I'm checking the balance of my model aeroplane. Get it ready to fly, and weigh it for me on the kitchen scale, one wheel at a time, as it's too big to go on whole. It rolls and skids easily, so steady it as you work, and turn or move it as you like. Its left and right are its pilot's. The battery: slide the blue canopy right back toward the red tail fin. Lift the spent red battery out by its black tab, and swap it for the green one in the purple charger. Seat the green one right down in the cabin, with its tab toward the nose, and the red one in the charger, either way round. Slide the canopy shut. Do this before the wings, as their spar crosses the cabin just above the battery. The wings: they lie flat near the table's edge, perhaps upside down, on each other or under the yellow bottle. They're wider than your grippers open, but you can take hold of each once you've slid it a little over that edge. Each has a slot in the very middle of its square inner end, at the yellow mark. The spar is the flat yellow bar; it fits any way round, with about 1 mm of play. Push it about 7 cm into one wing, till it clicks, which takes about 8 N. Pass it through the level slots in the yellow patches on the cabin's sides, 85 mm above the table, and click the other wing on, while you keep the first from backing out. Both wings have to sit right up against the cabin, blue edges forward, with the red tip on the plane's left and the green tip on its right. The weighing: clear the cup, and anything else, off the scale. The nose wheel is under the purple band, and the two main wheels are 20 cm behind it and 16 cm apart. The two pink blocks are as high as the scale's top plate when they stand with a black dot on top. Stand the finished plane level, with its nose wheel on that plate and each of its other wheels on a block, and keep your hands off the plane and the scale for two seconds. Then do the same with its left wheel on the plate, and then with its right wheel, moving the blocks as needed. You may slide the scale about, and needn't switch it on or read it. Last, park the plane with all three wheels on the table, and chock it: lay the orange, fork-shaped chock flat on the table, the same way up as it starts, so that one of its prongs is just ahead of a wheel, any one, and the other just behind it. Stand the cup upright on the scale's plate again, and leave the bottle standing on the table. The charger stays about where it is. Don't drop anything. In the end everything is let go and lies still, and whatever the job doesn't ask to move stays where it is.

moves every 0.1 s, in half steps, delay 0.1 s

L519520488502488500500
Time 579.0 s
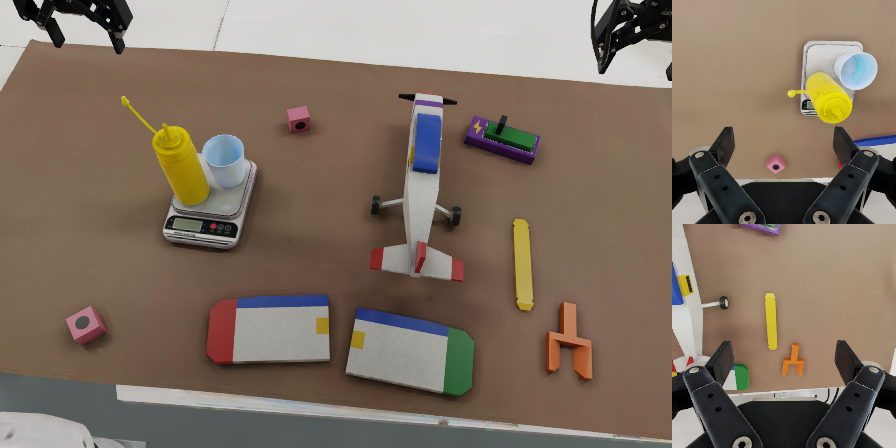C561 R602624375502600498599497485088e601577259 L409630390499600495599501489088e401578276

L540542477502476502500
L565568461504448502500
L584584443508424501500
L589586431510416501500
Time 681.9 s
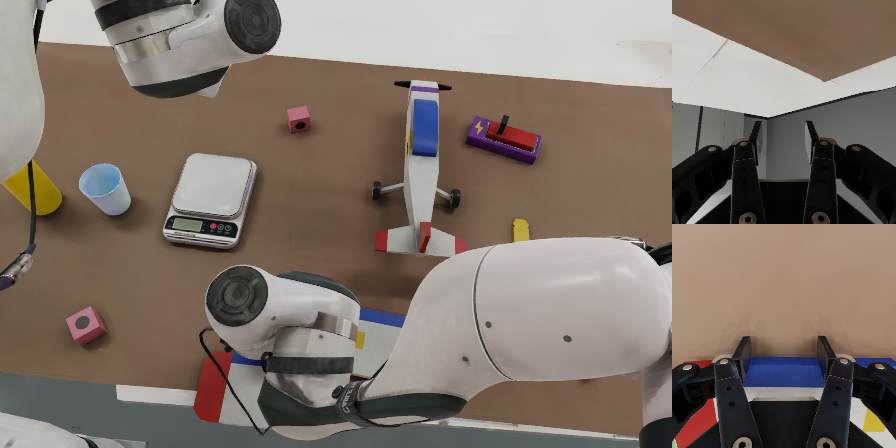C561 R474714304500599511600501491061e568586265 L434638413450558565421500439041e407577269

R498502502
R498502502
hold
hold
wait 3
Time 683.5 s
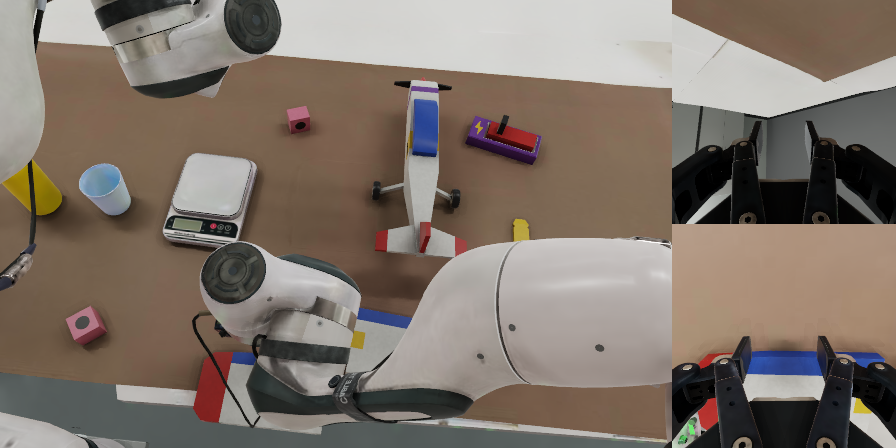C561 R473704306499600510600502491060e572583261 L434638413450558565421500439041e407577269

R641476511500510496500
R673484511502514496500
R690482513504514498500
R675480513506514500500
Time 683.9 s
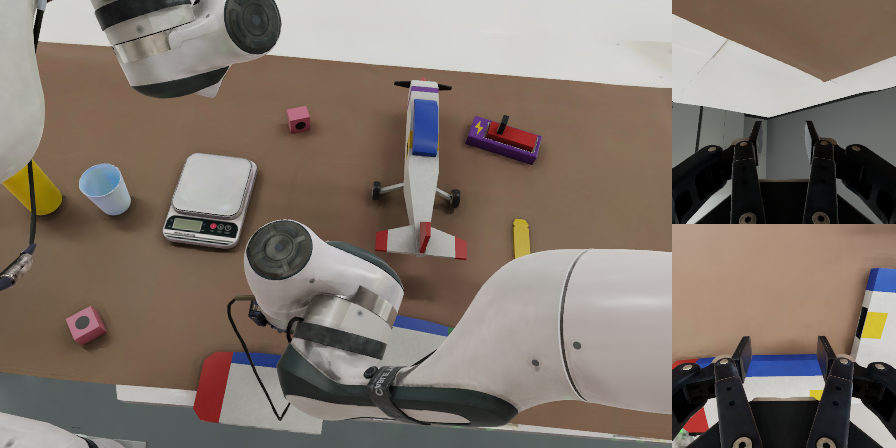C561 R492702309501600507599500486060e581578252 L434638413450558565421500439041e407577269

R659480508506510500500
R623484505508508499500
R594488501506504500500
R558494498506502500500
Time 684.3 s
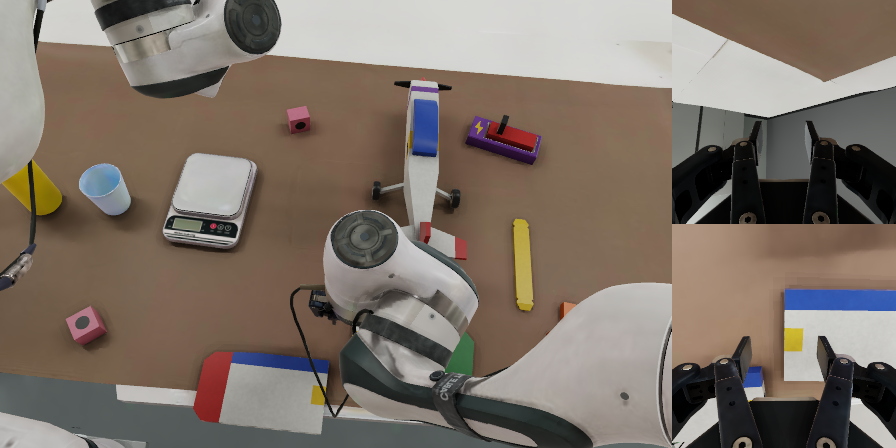C561 R511699311501600508598500482060e589575242 L434638413450558564421500439041e407577269

R534496497
R520498500
R512498501
R512498501
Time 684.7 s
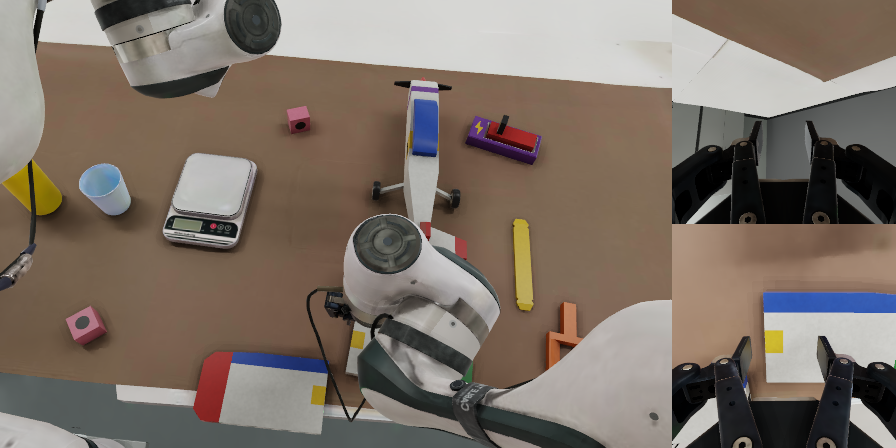C561 R514699310502600509598500481060e592574238 L434638413450558564421500439041e407577269

R510498501
R510498501
R508496499
R504496498
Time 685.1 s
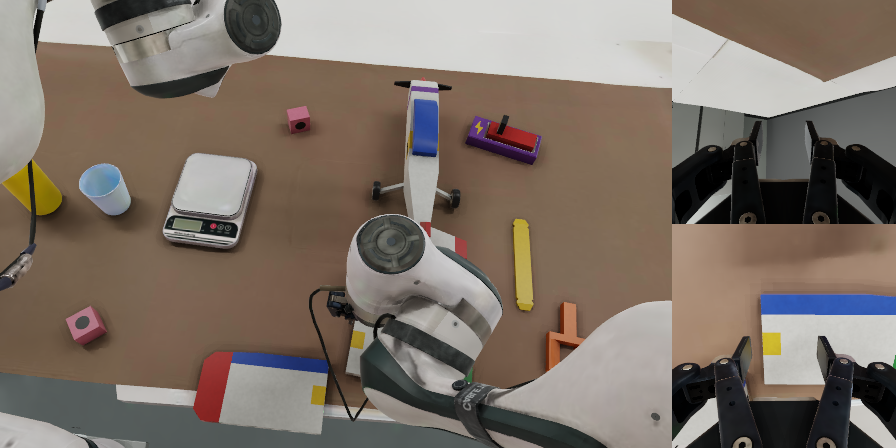C561 R516699311501600509598500481060e592574238 L434638413450558564421500439041e407577269

hold
hold
hold
hold
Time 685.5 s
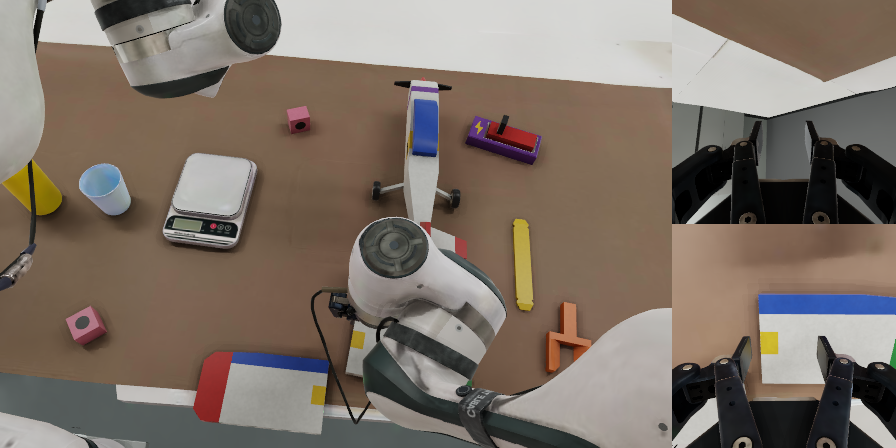C561 R516699310502599510598500482060e593574236 L434638413450558564421500439041e407577269

hold
hold
R521508514
R544516527
R573524542
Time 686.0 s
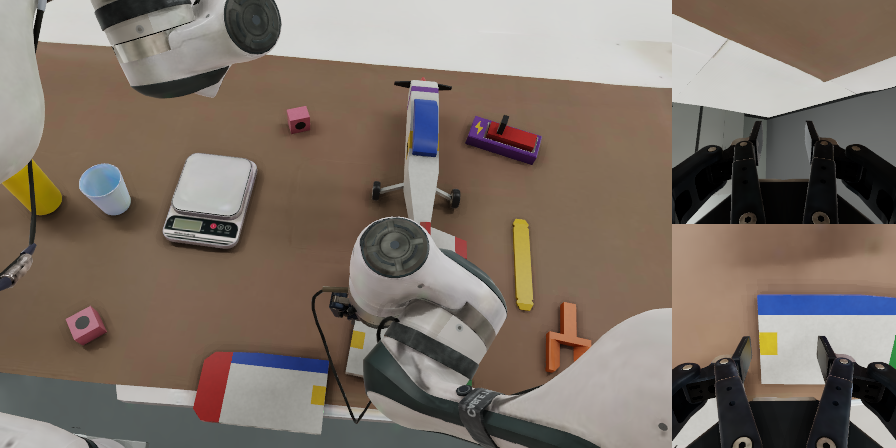C561 R518699311502599510598500481060e593574237 L434638413450558564421500439041e407577269

R594528553
R594530553
R588532549
R559544534
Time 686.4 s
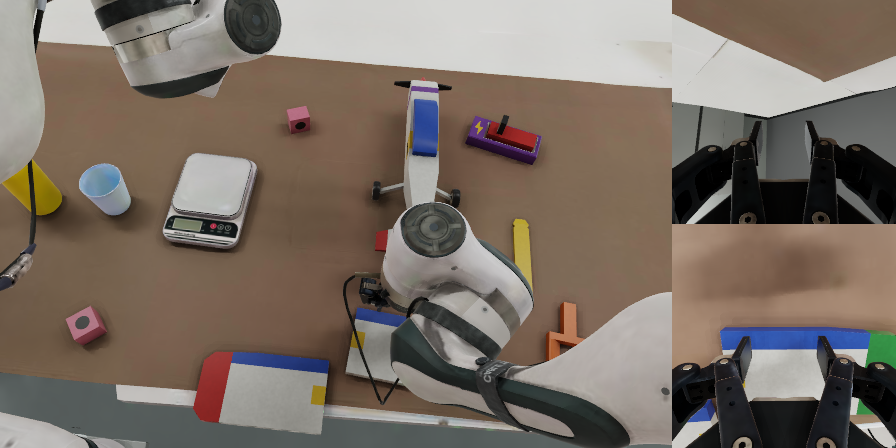C561 R531704319502600510598500480060e593574238 L434638413450558564421500439041e407577269

R536556521
R515560511
R503562508
R498548500
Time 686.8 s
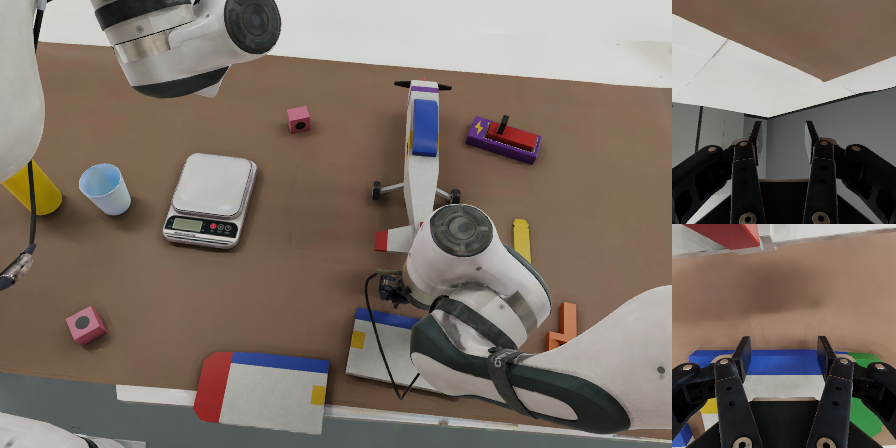C561 R536710321500599510598502480060e593574240 L434638413450558564421500439041e407577269

R496534494
R492522481
R490514471502494496500
R489510459502494496500
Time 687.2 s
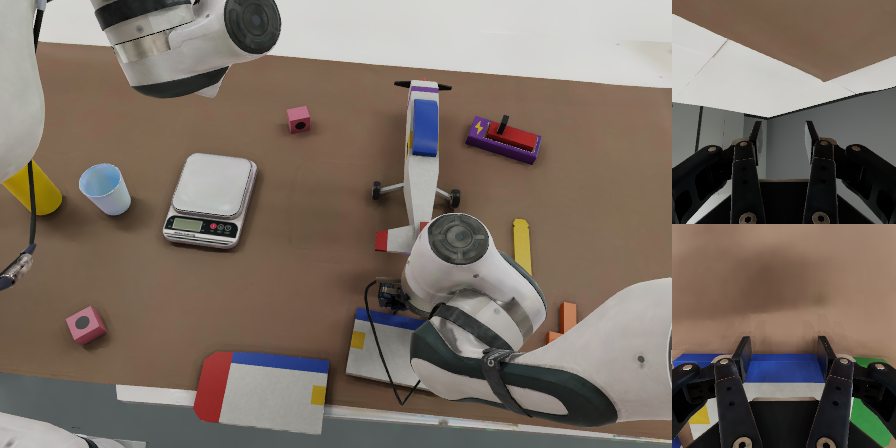C561 R535714319500600509598502481060e592574243 L434638413450558564421500439041e407577269

R488506453502492496500
R488500447502492498500
R488496445504494498500
R490494443504494500500
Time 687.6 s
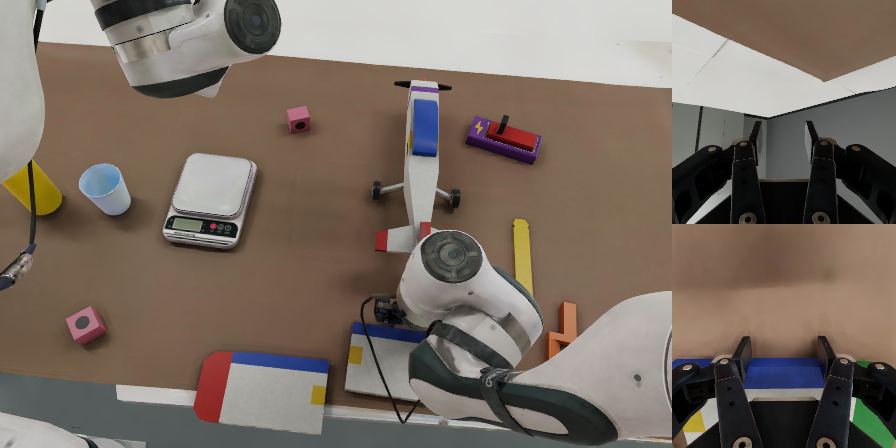C561 R534715313501600509599500486061e592574241 L434638413450558564421500439041e407577269

R489494439502494500500
R489494441
R488494443502494500500
R488494451
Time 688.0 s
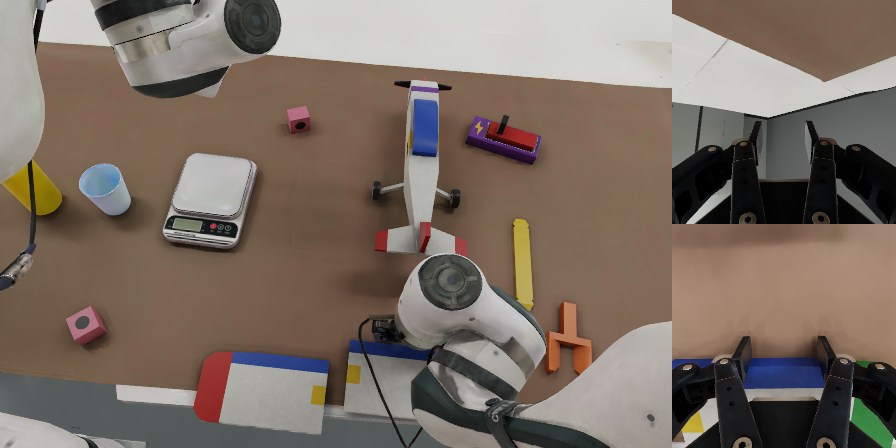C561 R533715306501600509599500489061e594574236 L434638413450558564421500439041e407577269

R489496459
R491496465
R492496469500498500500
R490496475
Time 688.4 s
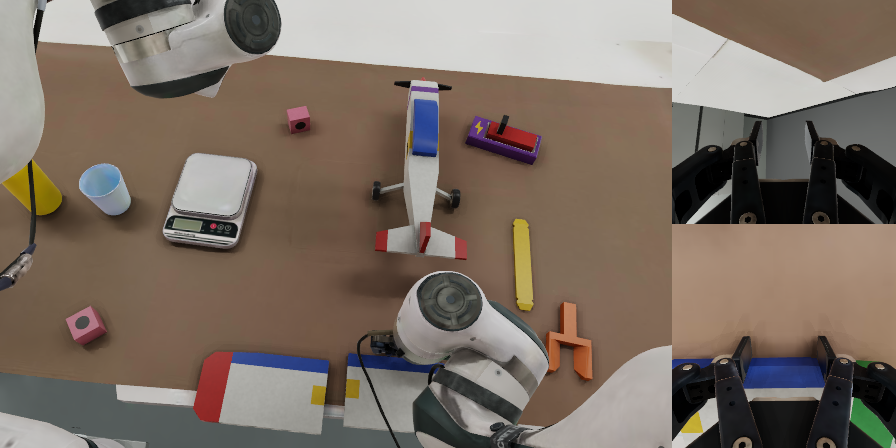C561 R532715301501600510600500491060e595574233 L434638413450558564421500439041e407577269

R490494481
R493494485
R493494487
R493494487
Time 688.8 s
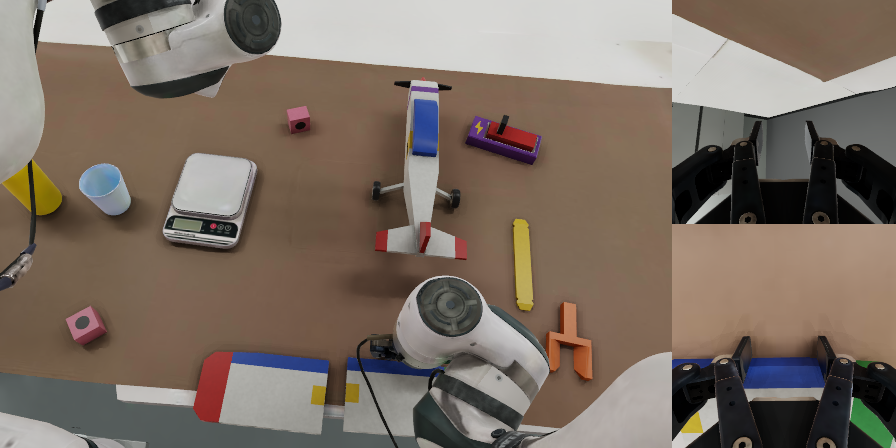C561 R532715300501600510600500491060e595574232 L434638413450558564421500439041e407577269

R493494487
R495496488
R497496492
R502498496
hold
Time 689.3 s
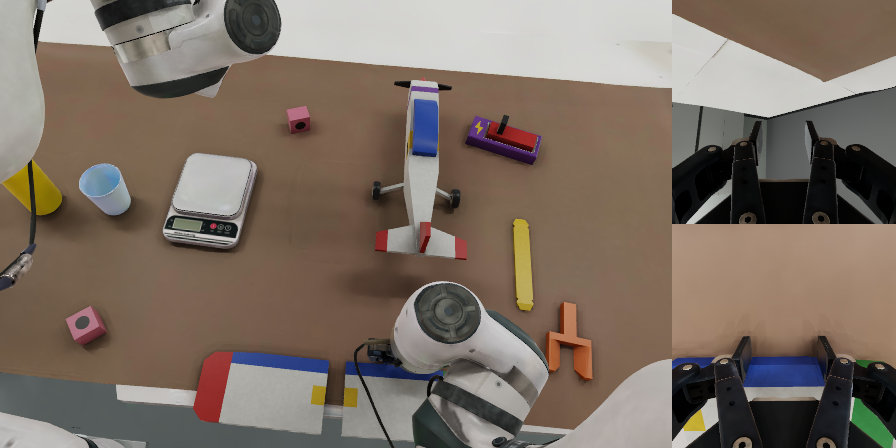C561 R531714299500599510600500492060e596574232 L434638413450558564421500439041e407577269

hold
hold
hold
hold
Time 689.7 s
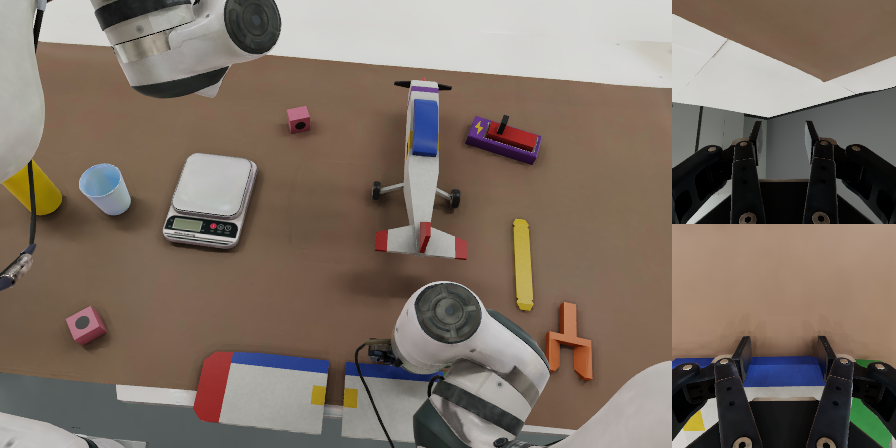C561 R531714299501600510600500491060e596574231 L434638413450558564421500439041e407577269

hold
hold
R498484506 L530500502498502500510
R499466512 L558502502496502502510
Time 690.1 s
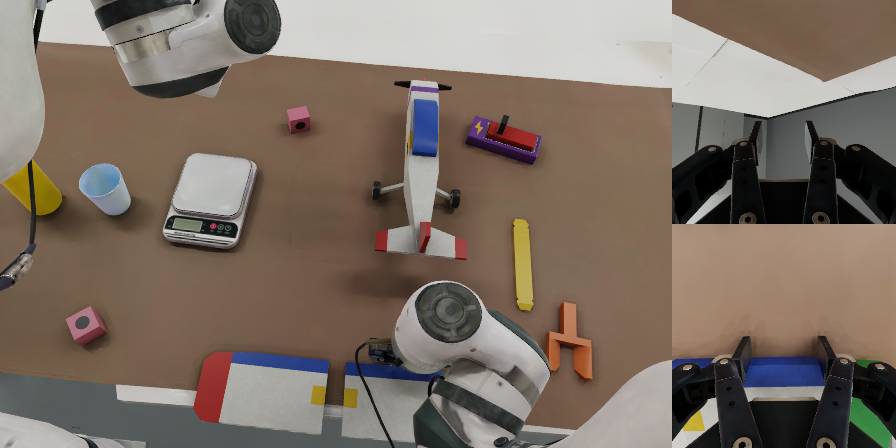C561 R531714299501600510600500491060e597574231 L434638413451558565421500439041e407577269

R499438514 L611502487492508505509
R499414516 L653502476487512507500
R521416516502502502500 L675506448479518512500
R546428519502504502500 L679510422473522514500
